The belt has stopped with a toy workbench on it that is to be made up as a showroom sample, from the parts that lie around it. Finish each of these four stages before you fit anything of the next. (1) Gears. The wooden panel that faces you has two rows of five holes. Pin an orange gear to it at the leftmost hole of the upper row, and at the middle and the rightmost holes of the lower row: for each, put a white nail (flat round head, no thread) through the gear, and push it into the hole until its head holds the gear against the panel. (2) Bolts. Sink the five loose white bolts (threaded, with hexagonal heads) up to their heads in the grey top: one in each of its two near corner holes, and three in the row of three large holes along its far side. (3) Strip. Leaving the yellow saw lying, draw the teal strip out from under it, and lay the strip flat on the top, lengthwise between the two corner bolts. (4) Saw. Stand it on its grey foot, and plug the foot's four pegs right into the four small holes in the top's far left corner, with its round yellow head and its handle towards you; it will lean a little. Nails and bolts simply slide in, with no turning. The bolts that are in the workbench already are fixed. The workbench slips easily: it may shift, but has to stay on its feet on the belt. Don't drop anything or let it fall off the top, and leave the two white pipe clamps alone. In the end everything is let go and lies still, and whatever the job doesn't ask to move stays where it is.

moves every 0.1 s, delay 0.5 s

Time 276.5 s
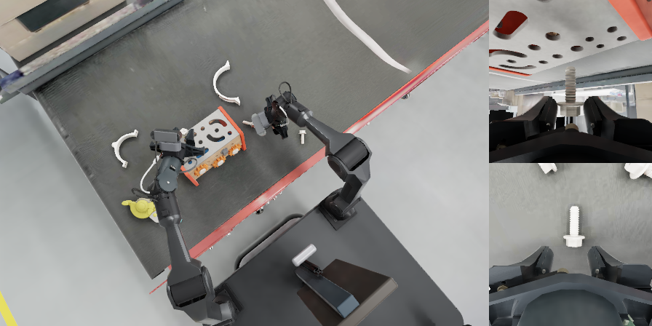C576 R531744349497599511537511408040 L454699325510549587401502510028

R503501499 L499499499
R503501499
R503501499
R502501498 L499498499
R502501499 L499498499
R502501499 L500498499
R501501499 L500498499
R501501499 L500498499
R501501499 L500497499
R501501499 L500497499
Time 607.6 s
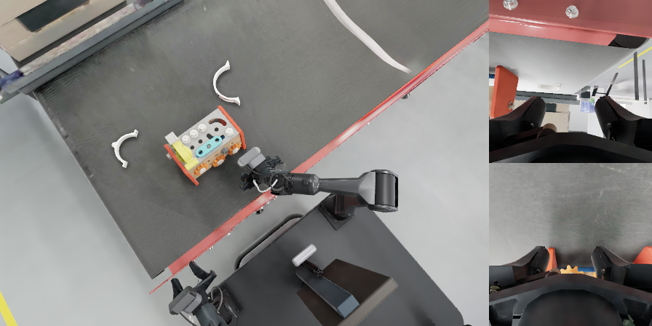C576 R510731300469589534422497437051 L452728215443549565428507431055

R515507495501500496500 L485491505497500510500
R513507495501500496500 L484491505497500510500
R511507497500500496500 L484491505498500510500
R509507498500500496500 L484491505498500510500
R508508499500500496500 L485490505498500510500
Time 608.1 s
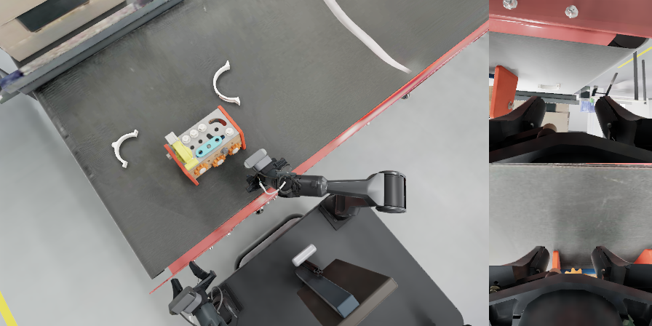C576 R514731298468588534422496437051 L452728215442549565428507431055

R507508498500500495500 L485491505497500510500
R507508498500500496500 L485491506497500510500
R507507498500500496500 L485491505497500510500
R507508498500500496500 L485491505497500510500
R507508498500500496500 L485491505498500510500
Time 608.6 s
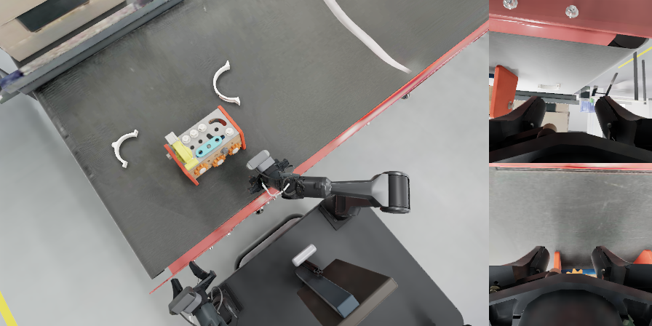C576 R515730297467588534422496437051 L452728215442549565428508431055

R507507498500500496500 L485491505498500510500
R507507498500500496500 L485491505498500510500
R506507498500500496500 L485491505498500510500
R507507498500500496500 L484491505498499510500
R507507498500500496500 L485491505497500510500
